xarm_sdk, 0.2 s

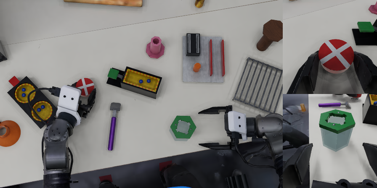R 206 -153 43, 21 92 -34, 97 -22 0, 74. L 377 134 27, 78 -45 -44, -49 -87 2, 50. Camera 77 36 958, 26 -5 -96, -20 -98 0
right.set_servo_cartesian([206.0, -153.4, 43.2, 180.0, -70.1, 77.1])
right.set_gripper_position(772)
left.set_servo_cartesian([377.3, 133.6, 27.2, 177.4, -63.9, -27.1])
left.set_gripper_position(515)

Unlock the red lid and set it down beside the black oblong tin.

right.set_servo_cartesian([206.1, -153.3, 43.2, 179.8, -70.1, 77.3])
right.set_gripper_position(780)
left.set_servo_cartesian([374.5, 131.4, 23.4, 178.5, -63.3, -29.0])
left.set_gripper_position(358)
